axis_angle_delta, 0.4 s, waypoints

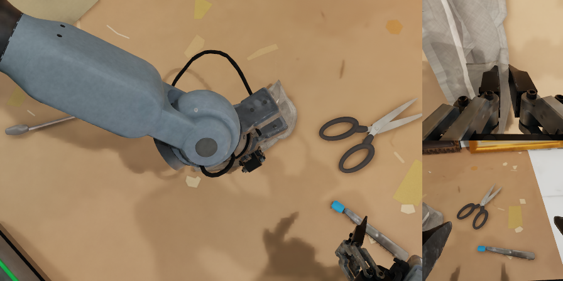R 427 -312 240, 78 26 -57, 29 -96 -3, 101. L 436 -70 17, 33 -10 -94, -29 -96 0, 10. Camera 194 -197 960, 20 20 -96, 70 -71 0

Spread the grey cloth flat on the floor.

left position: -0.1 1.0 1.6; rotation: 0.02 0.00 1.00 4.1; gripper: 0.0
